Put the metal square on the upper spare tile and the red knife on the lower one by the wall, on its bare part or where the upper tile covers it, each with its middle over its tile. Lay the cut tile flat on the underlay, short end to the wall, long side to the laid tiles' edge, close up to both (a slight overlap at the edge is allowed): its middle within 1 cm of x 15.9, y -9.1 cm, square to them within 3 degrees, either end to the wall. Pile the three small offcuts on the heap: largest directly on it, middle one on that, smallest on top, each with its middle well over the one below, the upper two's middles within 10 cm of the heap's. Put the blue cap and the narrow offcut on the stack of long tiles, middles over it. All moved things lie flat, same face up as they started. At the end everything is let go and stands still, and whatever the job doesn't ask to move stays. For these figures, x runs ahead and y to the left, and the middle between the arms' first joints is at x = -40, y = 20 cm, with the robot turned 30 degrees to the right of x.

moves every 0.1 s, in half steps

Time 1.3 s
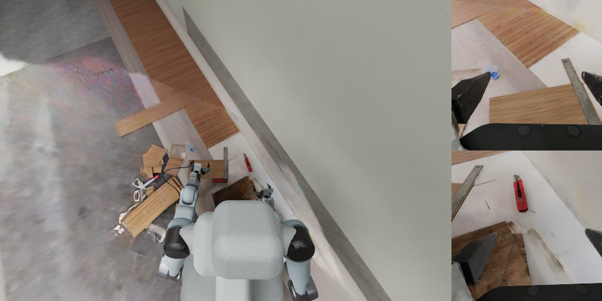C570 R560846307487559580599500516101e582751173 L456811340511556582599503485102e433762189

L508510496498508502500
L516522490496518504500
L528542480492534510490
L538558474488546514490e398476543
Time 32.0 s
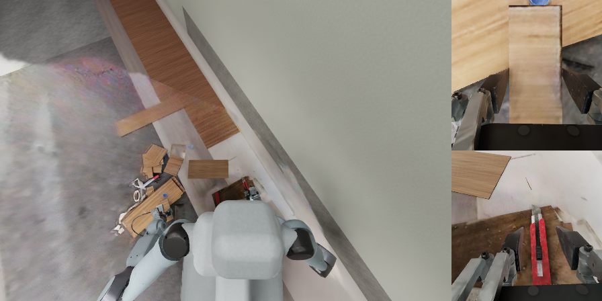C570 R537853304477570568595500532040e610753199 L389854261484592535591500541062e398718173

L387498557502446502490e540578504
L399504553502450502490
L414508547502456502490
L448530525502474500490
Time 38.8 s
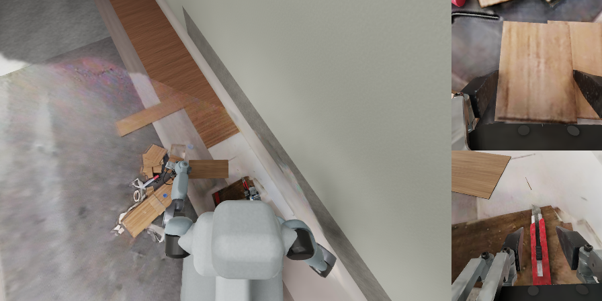C570 R537853304477570568595500532040e610753199 L389873340453586519530496595085e430770242

L498458498
L484414514502504502490
L474384524502506502490
L431412549502528502490
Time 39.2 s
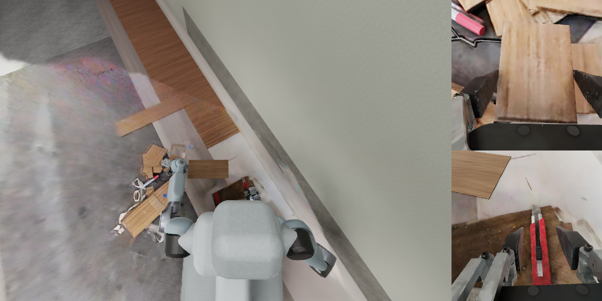C570 R537853304477570568595500532040e610753199 L385858342455587521536497593085e424768239

L403456571500548502490
L375484563496550506490
L381494567496550504490
L389514557496544506490
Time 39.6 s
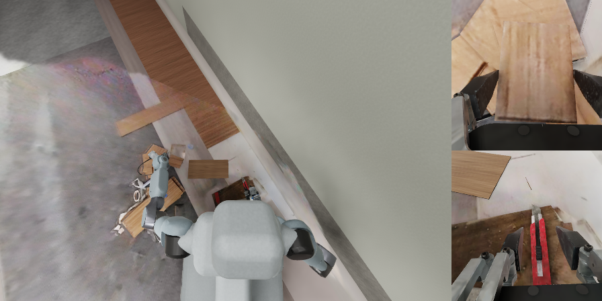C570 R537853304477570568595500532040e610753199 L364854357464586536568498573085e408759246

L396530547496538506490
L442556519494520502490
L468564498
L500554496
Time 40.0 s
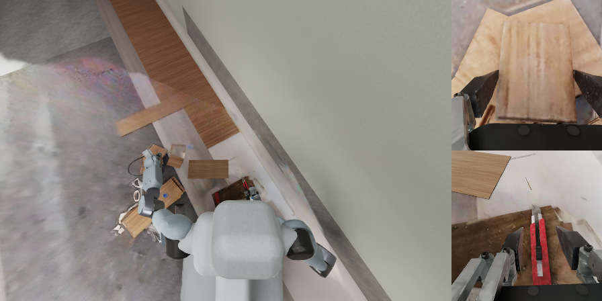C570 R537853304477570568595500532040e610753199 L354865361468586539577500564085e405753258

L502534498
L492510502
L498500504
L500496506
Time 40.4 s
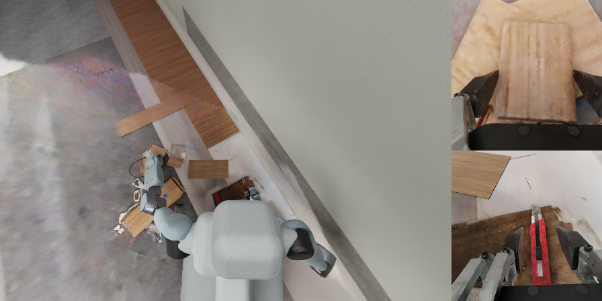C570 R537853304477570568595500532040e610753199 L353868360468587538577501564085e407753261

L500496506
L500496506
L500496506
L500498506
L502498504
hold
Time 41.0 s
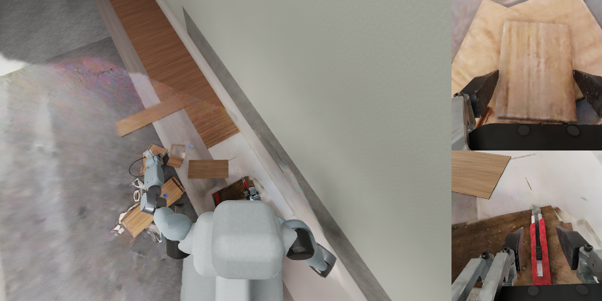C570 R537853304477570568595500532040e610753199 L353867362467586538577501564085e407753262

hold
L500502496
hold
hold
